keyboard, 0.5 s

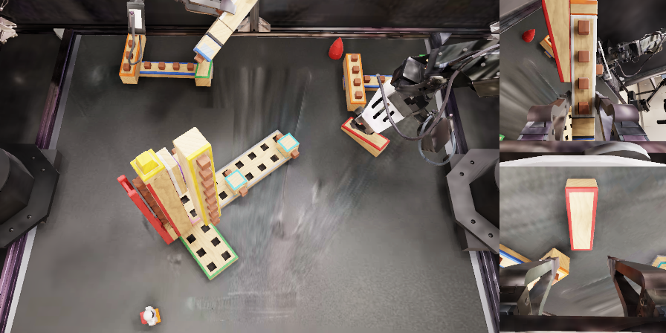R 225 663 409, -21 95 21, -72 -1 -70, 53. L -34 493 510, 86 44 -24, 22 -77 -60, 31. Camera 729, 0 91 41, 100 0 0

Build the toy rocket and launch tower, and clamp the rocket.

R> x1 L> x31
